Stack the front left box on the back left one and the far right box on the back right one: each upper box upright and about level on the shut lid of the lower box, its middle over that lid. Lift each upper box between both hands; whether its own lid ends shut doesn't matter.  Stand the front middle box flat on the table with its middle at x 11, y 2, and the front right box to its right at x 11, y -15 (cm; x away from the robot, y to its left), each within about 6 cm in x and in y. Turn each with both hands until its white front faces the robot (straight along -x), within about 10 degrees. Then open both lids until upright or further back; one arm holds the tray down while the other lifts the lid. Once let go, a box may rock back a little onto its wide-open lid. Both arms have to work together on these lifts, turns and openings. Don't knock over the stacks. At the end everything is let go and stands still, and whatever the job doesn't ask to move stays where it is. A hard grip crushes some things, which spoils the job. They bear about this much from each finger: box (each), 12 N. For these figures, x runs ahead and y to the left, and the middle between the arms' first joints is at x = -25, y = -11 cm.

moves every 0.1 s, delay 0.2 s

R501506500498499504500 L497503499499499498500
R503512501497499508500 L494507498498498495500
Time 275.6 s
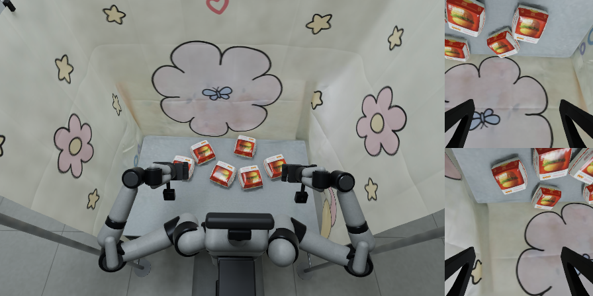C560 R570736360496583556400495500089e611733274 L448736363503583556400503502089e405732278

R505521501494498514487 L488511499498496492487
R505524502493498517488 L485514499498495490487
R503527504493498518476 L484517499497494489474
R500527504493497517482 L484518499497494488482
R496528507494497517462 L484520501497494487461
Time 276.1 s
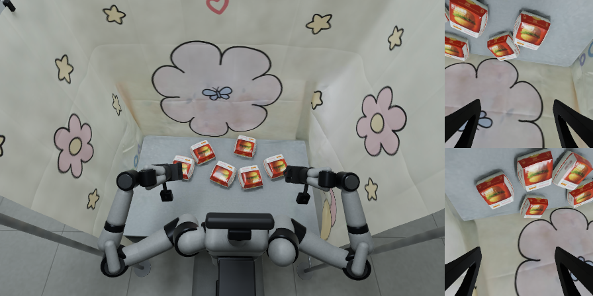C560 R571745361476585548403474498072e610737273 L444741363509584553401513496071e406736275

R492528510494497517472e498520511 L483521502497493487471e509522493
R495516507497498510485e498515510 L490513502499496492484e506518498
R491510510500498507479 L489510504501496494479
R484516513499497509479 L489514506500495492480
R482523513497497510490 L489520506498495490490
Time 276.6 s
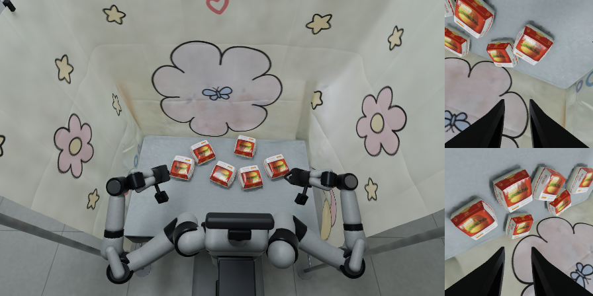C560 R569760363452579537414449498022e609745274 L436750364520584550406532485021e410744270

R481518515498499509500 L488518507499494490500
R477515518499499507500 L490518509499494491500e507518504
R475516517500498507500 L490518510499495491500e508520507
R485507512501499504500 L492509508500496495500
R484506513501500502500e501500512 L492509508500496496500
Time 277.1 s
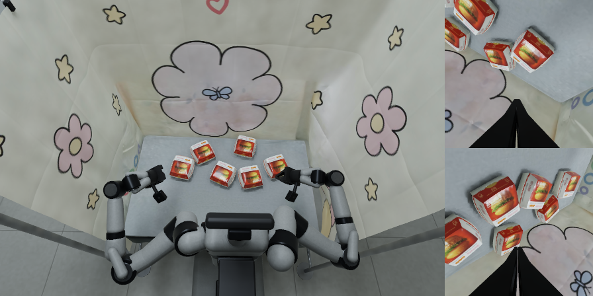C560 R558772369438573530424436498001e608749281 L432761367530582548414546475000e412750270

R476509516501499503500 L494514510500496495500
R471515516500498503500 L493518511500495492500
R483505513 L495509508501497494500
R482502514 L496508509500497495500
R475507516 L497511512500497495500
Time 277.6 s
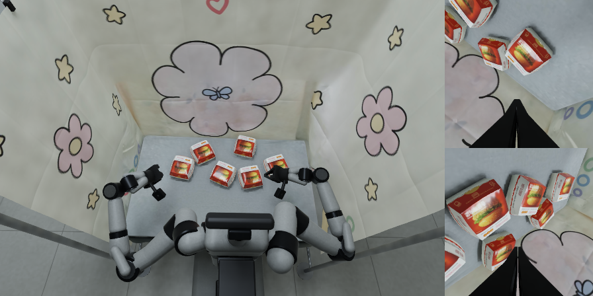C560 R547780375433569528428431498001e607752287 L428769371533580549421552468000e414755273

R469510516502499501500e485517519 L495516514499496494500e505512511
R482503514e487515513 L496508510500497496500e505510508
R483503515 L496507510501497497500
R478509515 L496512512500497496500
R470510516501501498500 L497516514499496494500
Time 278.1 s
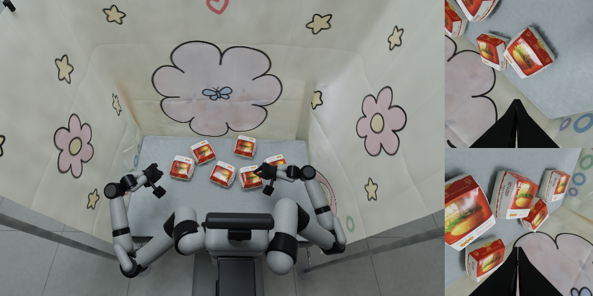C560 R535783381431567528429429496001e602758294 L426775376537578550427558463000e416758276

R483505514502501498500 L498507510500497496500
R482503514502501498500e484512512 L498505511501497497500
R476508515501502497500 L498510514500497496500
R467509515501501498500 L498514516499497494500
R482504513 L499506512500498496500
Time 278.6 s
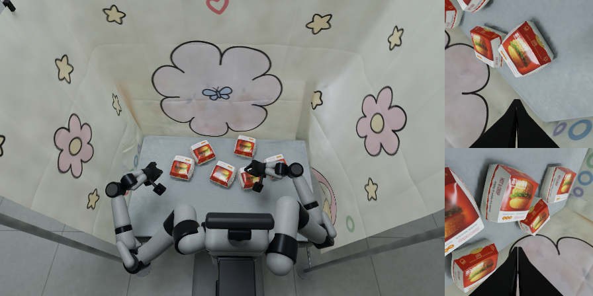C560 R523788386434569529427432495001e596763301 L424782381539577550433561458000e417761279

R482503513502502497500 L499505512500497497500
R475508513502502495500 L500509515500497496500
R466508513501501496500 L499513517499496495500
R481504512501502498500 L499505512500498497500
R481503512502502497500e481508509 L500504513500498497500
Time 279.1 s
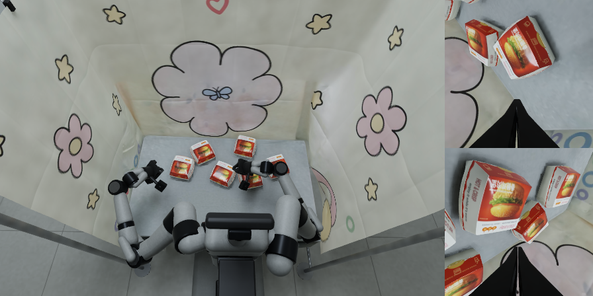C560 R509793391437571530424435495001e586769307 L423788386541576550439564453000e417762284

R475507511502502495500 L500509516499497497500
R465508510501502496500 L500512518499496496500
R479503509501502498500 L500504513500498497500
R480504509501502497500 L501504514500498497500
R474507509501502494500 L501508517499497497500
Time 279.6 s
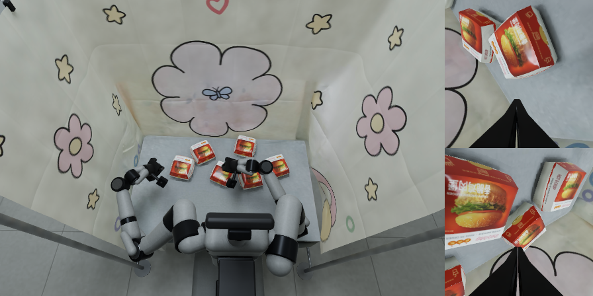C560 R496796395441574533421439495001e575773312 L422794392542576549445565448000e418763290

R465508508501502494500 L501511519498496496500
R479502508501502497500 L501504514499497497500
R480504507501503497500 L501503515499497497500
R474508507500503494500 L501507519498497497500
R467509504500502494500 L501510520497497497500
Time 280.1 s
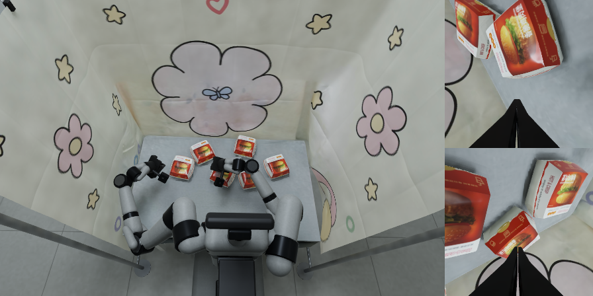C560 R483799398447577536417444497001e565774317 L422799399543576549451565442000e418763295

R478502506501502497500 L501503515499497498500
R484502505501503497500 L501500514499497498500
R485505503500503496500 L502503513499498498500
R484506500500502496500 L502504512498498498500
R488503502500502497500 L502501511
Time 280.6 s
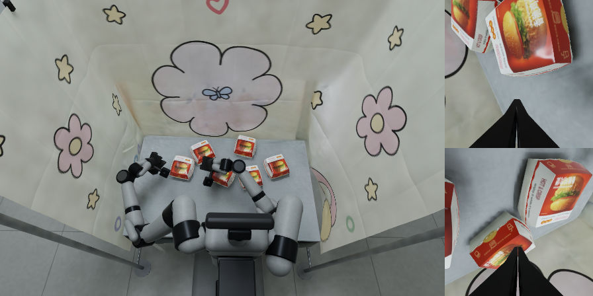C560 R471802399453580537414450500001e556774320 L421803405543577547456563436000e419762302

R492503502500502497500 L502500510499499499500
R494503503 L502501508
R495502502 L502500507500499499500
R496502502500501498500 L503500506
R495502502 L503501505499499499500
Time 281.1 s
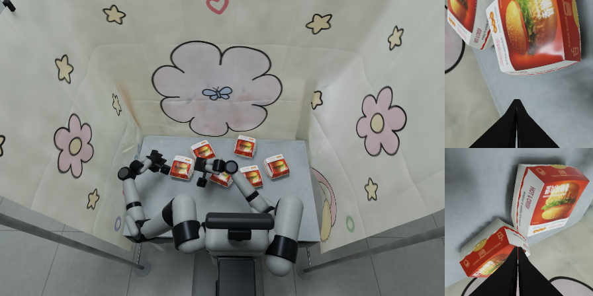C560 R465804399457582538412452502001e551774321 L421805408543578546459562433000e419761306

R496503502 L503500506
R496502502501501498500 L503500506
R498502502 L503499505
R499501501 L502500503
R502501502 L502499502
